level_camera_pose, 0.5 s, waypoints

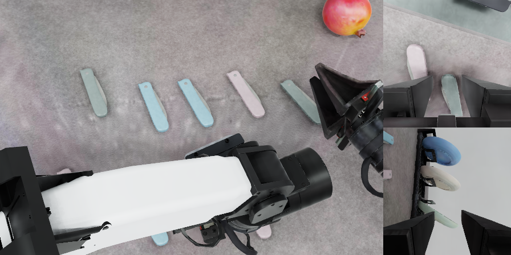R 180 586 337, -58 1 82, 0 -100 1, 35. L 68 707 183, -4 98 17, -95 2 -31, 37. Camera 723, 2 91 41, 100 -2 0
R545647334442501582500400501035 L517677296496598517405502469037

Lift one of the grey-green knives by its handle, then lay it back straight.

L516678296495598517405500469035
